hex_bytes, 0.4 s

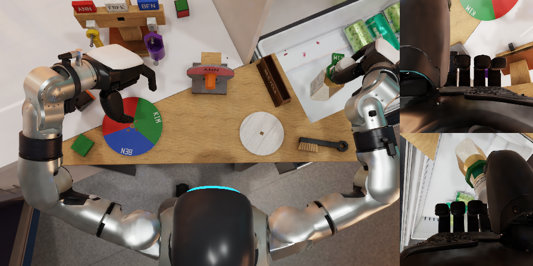R 358 771 307, -45 78 44, 71 1 71, 36, tips -65 74 187, -70 128 192, -56 85 122, -74 95 116, -93 101 109. L -130 691 199, 40 86 -31, -54 -5 -84, 72, tips -25 -49 200, -26 -141 207, -29 -83 134, -49 -87 131, -70 -93 128. Camera 878, 0 98 18, 100 0 0

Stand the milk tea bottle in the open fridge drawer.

61F7F7A408068037F3CAB8008008008008008008008008008008008008008008008008008008008008002BA800800800800800800800800800800800800800800800
